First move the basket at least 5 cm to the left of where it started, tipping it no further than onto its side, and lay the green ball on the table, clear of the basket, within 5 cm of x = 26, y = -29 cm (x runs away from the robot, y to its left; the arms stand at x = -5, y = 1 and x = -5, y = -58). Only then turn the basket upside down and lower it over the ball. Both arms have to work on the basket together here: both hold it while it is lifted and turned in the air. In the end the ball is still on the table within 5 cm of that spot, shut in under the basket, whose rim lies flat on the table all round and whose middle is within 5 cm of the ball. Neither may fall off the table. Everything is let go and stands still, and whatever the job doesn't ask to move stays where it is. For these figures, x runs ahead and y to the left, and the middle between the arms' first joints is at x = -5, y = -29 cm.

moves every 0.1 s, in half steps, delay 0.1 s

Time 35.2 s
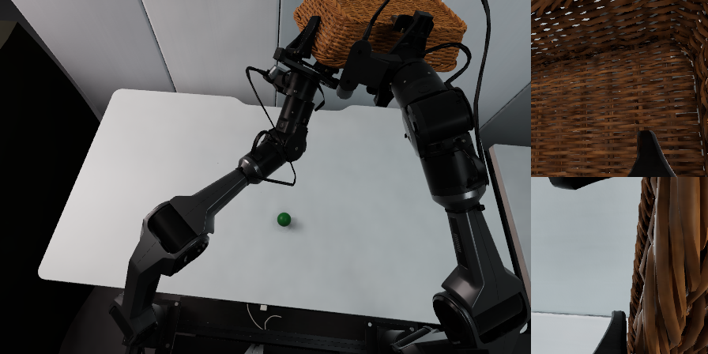C564 R553592359502531595514406531074 L528591369538439570420440491048

R514496500 L395522517497480510500
R514496500 L380516527497476510500
R512498499 L372506528497476510500
R512500499499504494490 L372500526497476510500
R504516496495500492490 L374498524497476510500
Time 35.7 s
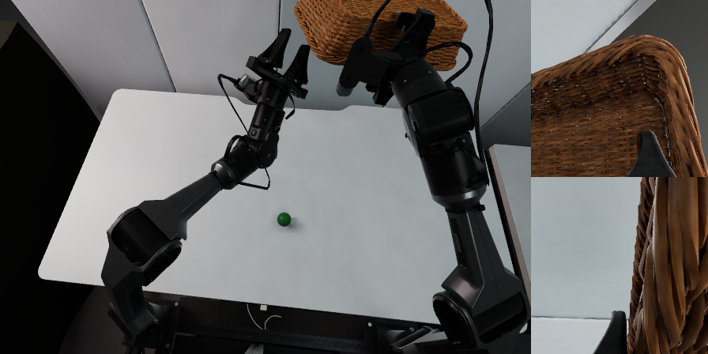C564 R553591360502530595517406529074 L516598370539448576429431489048

R495530490493496489490 L378502523495474513500
R489542487491492487490 L380506523495474513500
R478558480490486483490 L380508521494474515500
R469568477490482481490 L380510521494474515500
R461576472490480481490 L381510519494474515500
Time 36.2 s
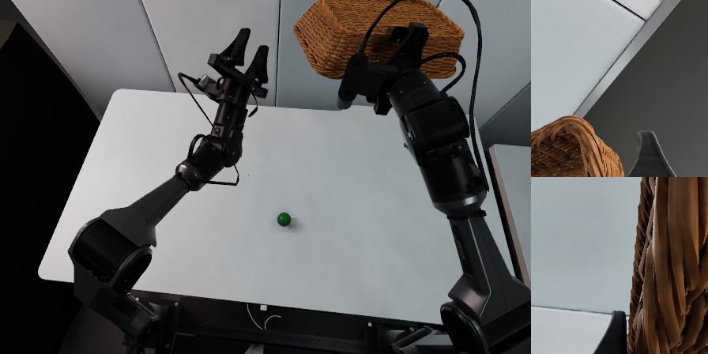C564 R553598358501534594509406534074 L494601373535458584441421485048

R461578470492478481490 L381510517494474515500
R463580470492478481490 L381512513492474517500
R465578470494478481490 L380512511492474517500
R466578469494478481490 L382512511492474517500
R468580469494478483490 L382514511492474515500
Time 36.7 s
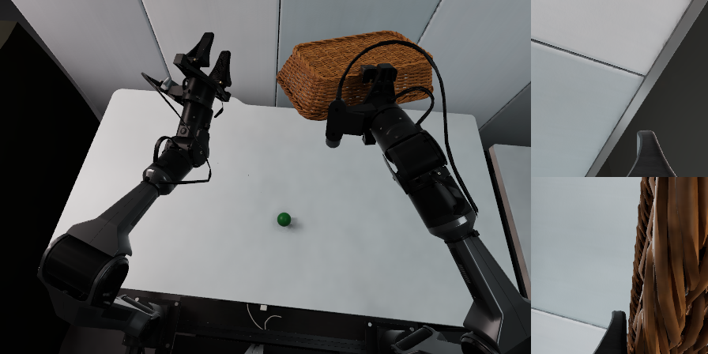C564 R547614352493540591493409540074 L476606375529470591455412485048

R468580469494478483490 L382516509492474515500
R468580467496478484490 L382516507490474517500
R468580467496476484490 L384516505490474517500
R470580467496476486490 L384514505490474517500
R470580465496476486490 L384514503490474515500
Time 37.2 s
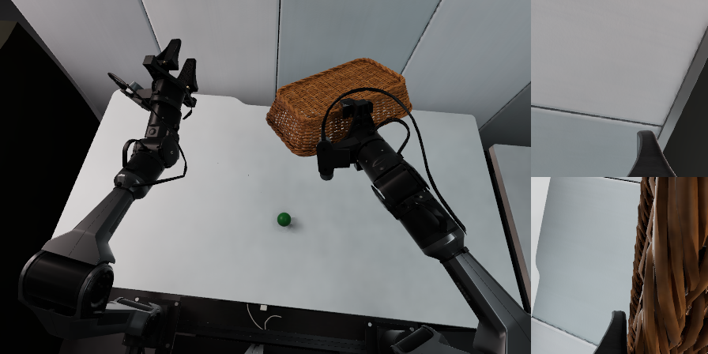C564 R542630346485545588478412541074 L457612377520483596469405489048

R468582465497476488490 L383516501488474515500
R468582465497476488490 L383516501488474515500
R468582465497474488490 L383516499488474517500
R468580463499474490490 L383514497488474517500
R466580461499472492490 L385512494488474515500
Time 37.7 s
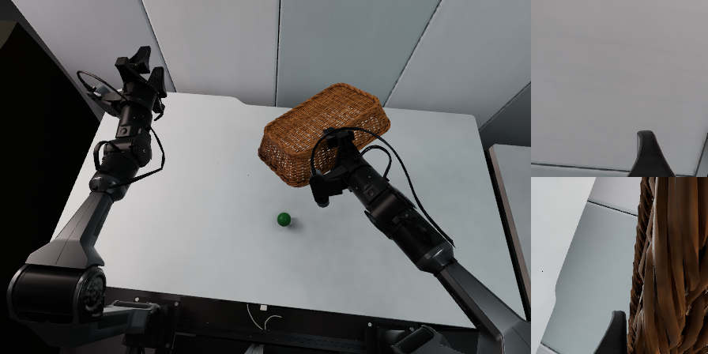C564 R537646340474548584465415539074 L438618377509497600483401498048

R464580462497472494490 L399508493489478513500
R461578460498472496490 L413502493493480509500
R464576462498472496490 L425496492497484506500
R463582460496472498490 L443486492502486504500
R465586458496472498490 L457478495506490501500
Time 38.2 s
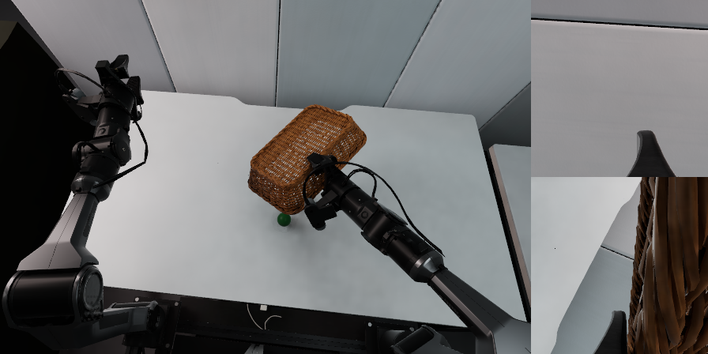C564 R530660332460549577456415531073 L425623377499509600493401509048

R467588457494474499490 L467476496508492499500
R473586455492476501490 L469474495510492497500
R475586454490478503490 L469474495510492495500
R477584454490478503490 L469472495510492495500
R481586454492480503490 L473474495510492495500
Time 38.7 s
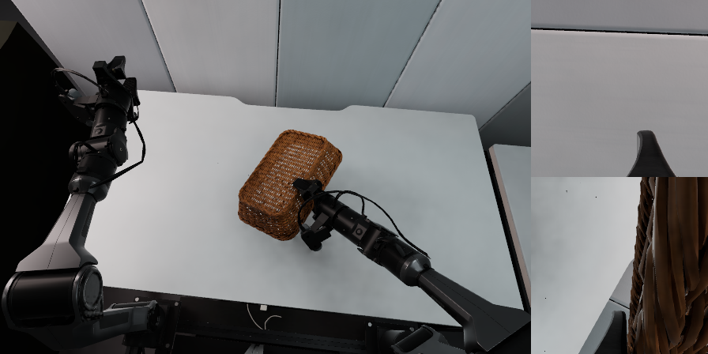C564 R523675323445550567452416525073 L423624377498509600494401509048

R485586453492482505490 L483480496508496497500
R487582455492484505490 L492488499
R495560470494492503490 L496496500
R502552482
R509550489
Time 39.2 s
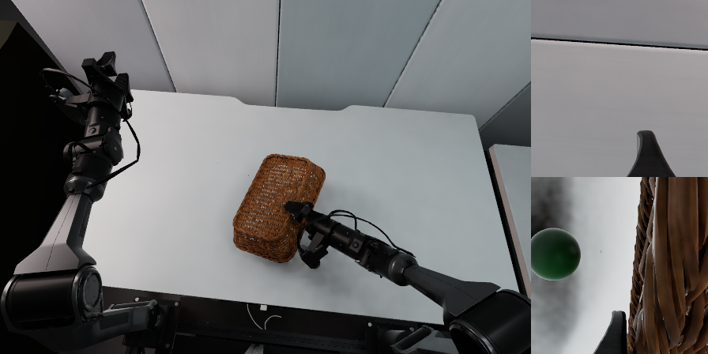C564 R519688315435551557451415520073 L420620376495506600491401505048

R511550489
R513548489
R513542491
R513536493
R513532493
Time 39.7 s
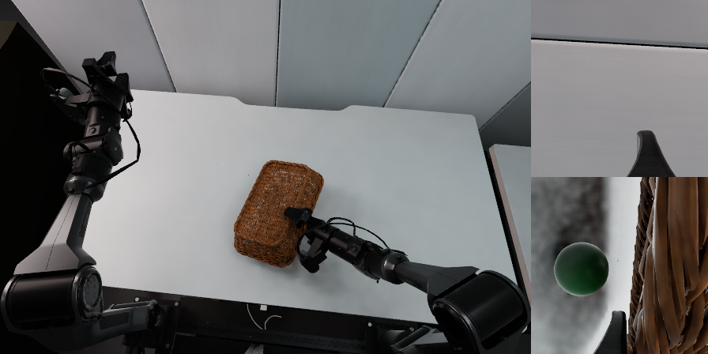C564 R520694314435550556452415520073 L420620376496505600492400505048

R513532493
R513534491498504498490
R513532493
R513526493
R511520493496504498490
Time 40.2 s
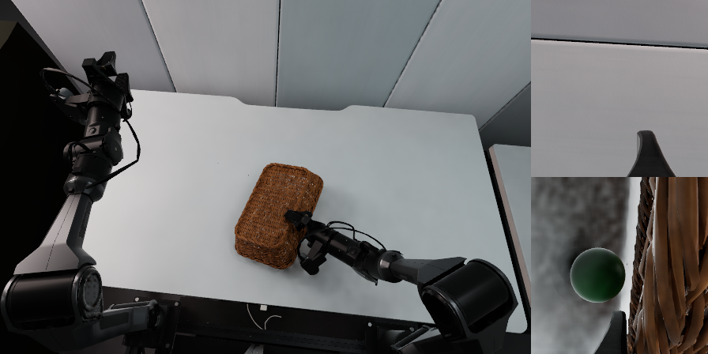C564 R520698313434550557452414519073 L420620376496505600492400505048

R511516493496504498490
R511516493496504498490
R511518493496504498490
R511518495496504498490
R510514495496504498490
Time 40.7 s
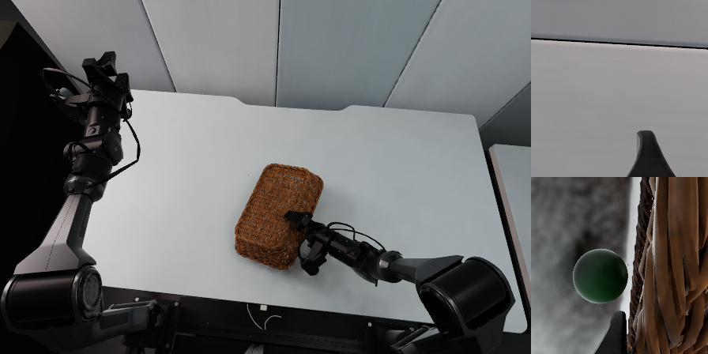C564 R520698313434549557452414519073 L420620376496505600492400505048

R508508497
R504504498
hold
hold
hold
R502508498498500498527
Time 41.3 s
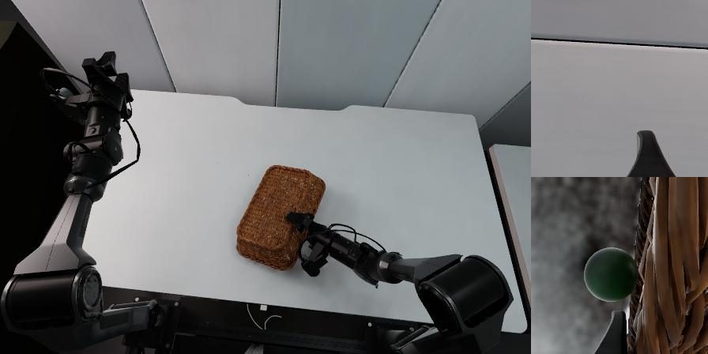C564 R521700313435550557453415521073 L420620376496505600492400505048

R506514495498500496527
R513534491495500492518
R519550486493500491500
R519550486493502491500
R517542488495502490500
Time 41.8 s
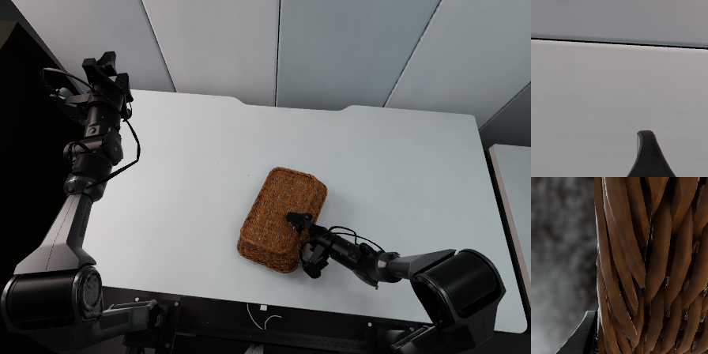C564 R523704312436552557450416522099 L420620376496505600492400505048

R519528486497500494500
R522516483
R530510479
R531508474
R535506468
